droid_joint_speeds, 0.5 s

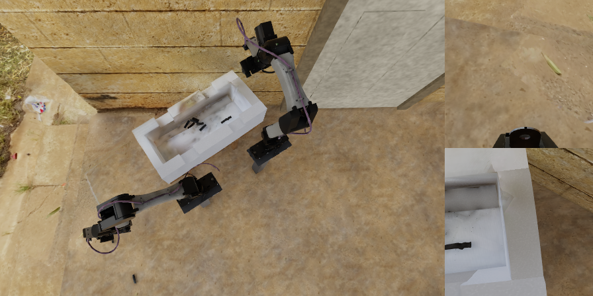R joints -13 74 89 -79 -5 -10, 270 -261 749, 45 -3 -89, -4 -100 1, 87. L joints 80 157 75 46 4 4, 103 751 315, 20 78 -59, 96 -26 -2, 11. Camera -211 201 1585, 27 -17 -95, -54 -84 0

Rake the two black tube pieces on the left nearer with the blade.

[0.00, 0.00, 0.00, 0.00, 0.00, 0.00, 0.02, -0.07, 0.62, 0.77, 0.30, -0.09, 0.02, 1.00]
